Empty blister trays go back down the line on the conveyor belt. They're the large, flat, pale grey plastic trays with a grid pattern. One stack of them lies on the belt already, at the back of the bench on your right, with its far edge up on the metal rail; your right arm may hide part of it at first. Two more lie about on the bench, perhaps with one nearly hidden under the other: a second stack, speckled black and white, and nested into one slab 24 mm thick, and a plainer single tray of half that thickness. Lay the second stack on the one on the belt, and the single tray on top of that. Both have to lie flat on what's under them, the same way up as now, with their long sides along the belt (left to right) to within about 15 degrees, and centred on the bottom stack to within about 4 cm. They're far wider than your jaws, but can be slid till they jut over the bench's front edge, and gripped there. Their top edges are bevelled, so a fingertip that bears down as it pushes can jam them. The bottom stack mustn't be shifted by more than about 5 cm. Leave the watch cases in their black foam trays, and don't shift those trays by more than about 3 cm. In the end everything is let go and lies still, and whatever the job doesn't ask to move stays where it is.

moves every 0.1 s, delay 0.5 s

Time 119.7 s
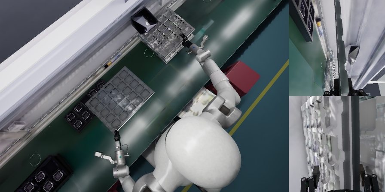C576 R577764436458543580531590468064e625711308 L459748263484502599498400502012e517711145

R510495470503500503500 L497498513
R503492466503500505500 L497498514
R500490464504499505500 L498498515
R500490465504499505500 L499498514
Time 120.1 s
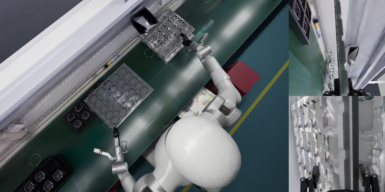C576 R579763434460551576538585463064e627709308 L457746268484501599499400501012e515714148

R499491465504499505500e506506462 L499498514
R497491466504500505500e503507462 L499498514
R493492466504500506500 L500498515
R491493466504499505500 L500499515
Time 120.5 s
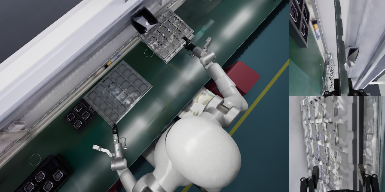C576 R580757424457543579533589469064e633710296 L456745273484501599499400501012e514717151

R488496467503500504487 L501499514
R486497469502500503487 L502499514501500500490
R481499469501499503491 L503499514
R480500470501500503500 L503499515
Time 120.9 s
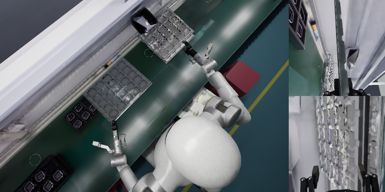C576 R578750411452533582525594477064e636711283 L455744278484501599499400501012e513719154

R477501471501500503500e490506476 L504499514
R476502472501500502500 L505499514
R476502473501500502500 L507500514
R475502473501499502500 L507500514
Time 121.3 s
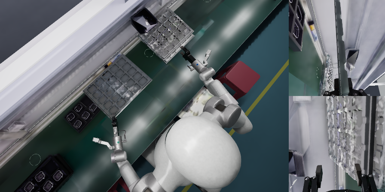C576 R572746399450525583519597483053e636712271 L456744284484500599499400500012e512721158

R475502473501500502500 L507500513
R475502473501500502500 L507500513
R475502472500499503500 L508500513e507505511
R476502473500500503500 L508500513e507505511
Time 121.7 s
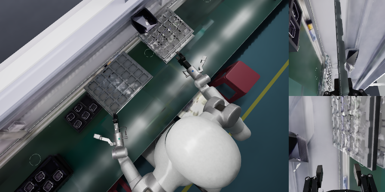C576 R563745388449520583516598486052e633714263 L457743289484500599499400500012e513723161

R475502473501500502500 L508500512
R474501473501500502500 L509500512
R475501473500500502500 L509500512
R475501473500499502500 L509500512
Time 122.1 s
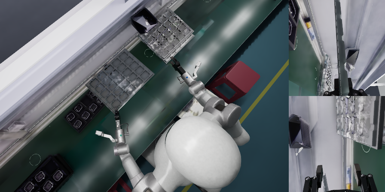C576 R552744378447516584513599490052e629715256 L460743294484500599499400500012e514725165

R475501473501499502500e501499499 L509501512
R475502473501500502500e502499502 L509501512
R473502472501499502500 L509500513
R474502473501499502500 L509500513
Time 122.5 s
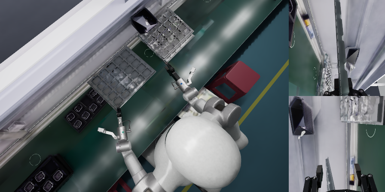C576 R542743368447512584510599492052e626715251 L463743299484500599499400500012e516726168

R474501474501499502500e496504502 L510500512
R474501475501499502500e497505506 L509500512
R475501476501499502500 L509500511
R479501480 L507500510e494501503
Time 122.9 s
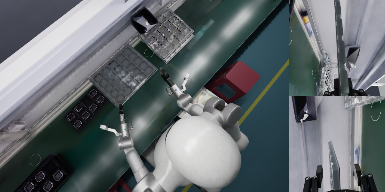C576 R532742357446507584506600495052e625715249 L466742303484500599499400500012e517727171

R483502484500500501500e498505509 L506501508e492501501
R490502491e504504516 L505501505
R490501492 L504501504
R490501491501499500500 L503501504
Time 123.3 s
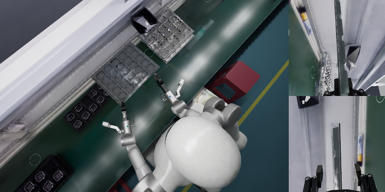C576 R522741347445503584503600498052e623717249 L469742307484500599499400499012e518728174

R491502491 L503501504
R493503493e501503511 L503501504e494500500
R493502494e502504514 L503501504e493500499
R492501494501499500500 L504502503
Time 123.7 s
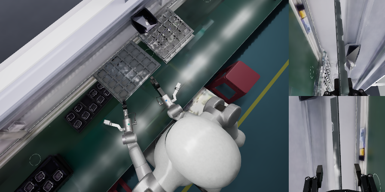C576 R517741342445502584501600499052e622718251 L471742310484499599499400499012e516729174

R493502494 L503501503
R494502494 L503501503
R496502496e500502506 L502501502
R498503498e502501507 L502501501
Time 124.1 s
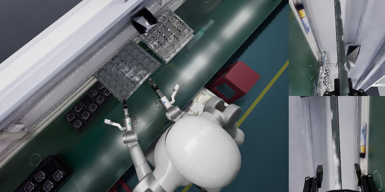C576 R514741339445501584501600499052e621719252 L472742311483499599499400499012e515729175

R498502499
R499502499
R499502499
R499503499
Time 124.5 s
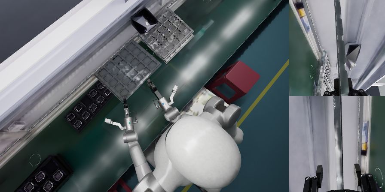C576 R512741337445500584500600500052e621720254 L472742312484499599499400499012e515729175

R500502500
hold
hold
hold
hold
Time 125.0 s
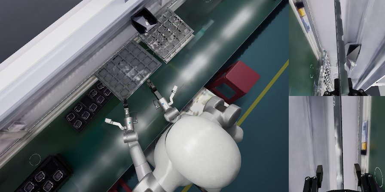C576 R511741337445500583500600500052e621720255 L473742312484500599499400500012e515729175

R494500508
R490500515500499501500
R489498517
R494499510
R495499508
R495501508e498504513
R495500509e498504515
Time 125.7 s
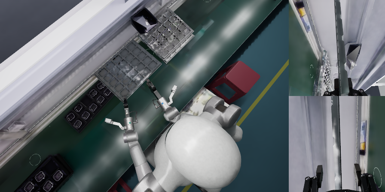C576 R510742338444501583501600500052e620721256 L473742312484500599499400500012e515729175

R494499507
R495499506
R496500506
R496500507
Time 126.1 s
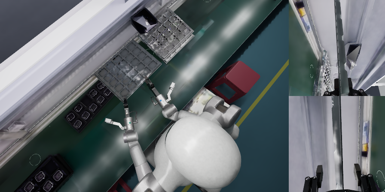C576 R507741343444500583500600500052e617723260 L473742312484500599499400500012e515729175

R497500506
R499500503500500500460
R500501501500500500460
R500501500500500500460
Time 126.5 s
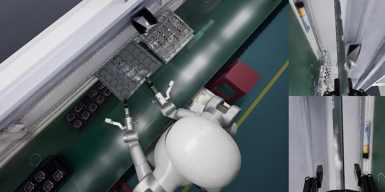C576 R506741345444500583500600500052e616724264 L473742312484500599499400500012e515729175

R500500500500500500480
R500499500500500500491 L500500500500501501490
R500499500500500500491 L500500500500501501490
R500499500500500500491 L500500500500500500490
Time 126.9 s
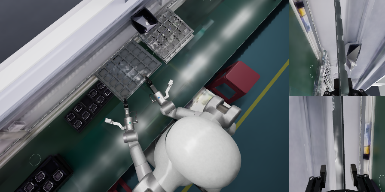C576 R505741347444500583500600500031e615725265 L473742312484500599499400500012e515729175

hold
hold
hold
hold
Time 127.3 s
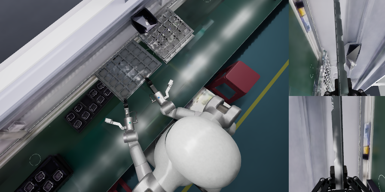C576 R505741347444500583500600500010e615725265 L473742312484500599499400500011e515729175

L500501500500500500538
L500501500500500500538
R500501500500500500490 L500500500500500500530
R500501500500500500490 L500499500500500500511
R500501500500500500490
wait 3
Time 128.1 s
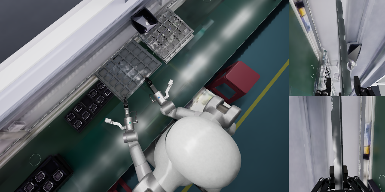C576 R505741347444500583500600500012e615725265 L473742312484500599499400500042e514729175

R510501511 L502500486
R519501522 L505500472
R525500528 L505500464
R525500527 L505496464
R526501527 L504487469
R526501527 L504479474
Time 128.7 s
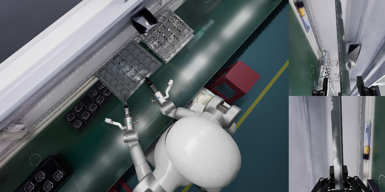C576 R505741348444500583499600499012e616725265 L473742311484500599499400499048e515728174

R525501527 L505473478
R525502527 L505472480
R526502526e509494503 L504471481
R526503526500500498490e508495502 L504471480
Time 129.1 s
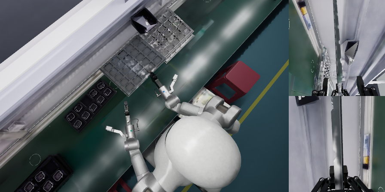C576 R514742358444500583499600499012e621723268 L475740299484500599499400499048e518724163

R527504527 L503484488
R527503527 L501496496
R526503526
R526503526
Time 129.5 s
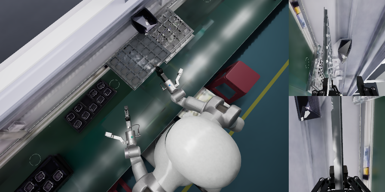C576 R524742369444500583499600500012e626720272 L477729290484500599499400499048e520718154

R526503527500500498490
R526502527
R526502527e503497507
R526503527500501499490e501498507
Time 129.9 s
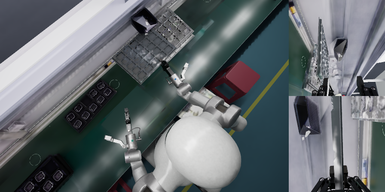C576 R534743380444501583500600499012e629718274 L478723286484500599499400499048e521714149

R526502528
R525500528500500499490
R525500528
R525500528
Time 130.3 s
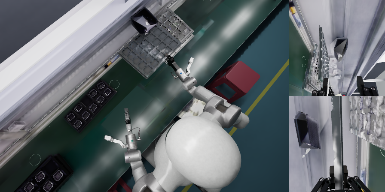C576 R544744390444502583501600499012e632716279 L478723286484500599499400500048e521714149

R525500528500501499490
R525499529e495502511
R524499529e493503512
R525500529
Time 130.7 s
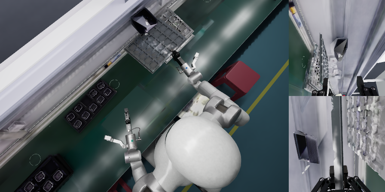C576 R555746400444503583502600498012e633714282 L478723286484500599499400500048e521714149

R525500529500501500490
R525499529
R523500530500500499490
R522501531e487501523
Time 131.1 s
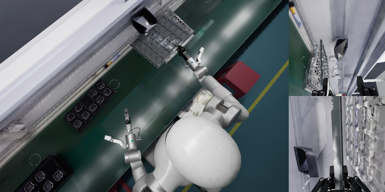C576 R565747411444504583503600497012e633713288 L478723286484500599499400500048e521714149

R511506532e479504526
R502510532
R494510523
R494508516
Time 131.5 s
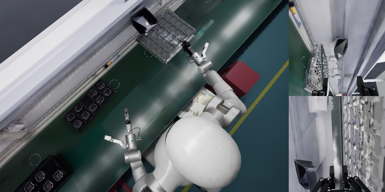C576 R575748422444505583503600496012e630713295 L478723286484500599499400500048e521714149

R495506509495500495523
R497504505490500489523
R498501501489500487527
R499502500488500487514
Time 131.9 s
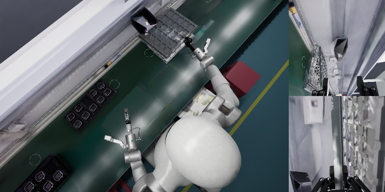C576 R579753432444506583504600496012e624713305 L478723286484500599499400500048e521714149

R498502501488499487517
R498502503489499487512
R497502504489500487507
R495501505489500487500e494495513
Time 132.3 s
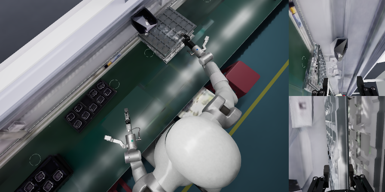C576 R577756436446519582513598486033e623712308 L478723286484500599499400500048e521714149

R502497498494499493500e499500501
R510493490
R518497481
R519497477 Le505501502
